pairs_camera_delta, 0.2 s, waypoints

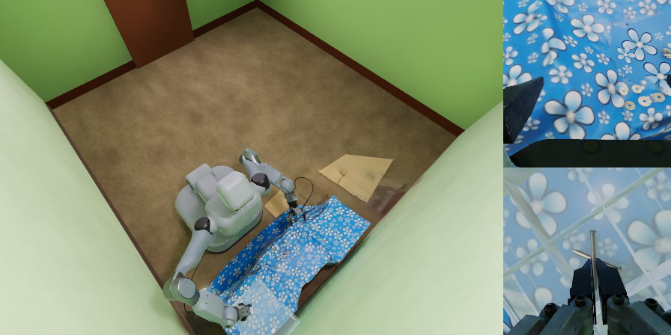R -21 887 1548, 34 38 86, 20 86 -46, 4. L 337 406 1772, 31 94 16, -91 34 -23, 101. Camera 1860, 0 -48 -88

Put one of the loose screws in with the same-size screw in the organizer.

R: position x=-1 y=+2 z=+3 rotation rx=+0.0 ry=-0.1 rz=+0.0 grip=-4
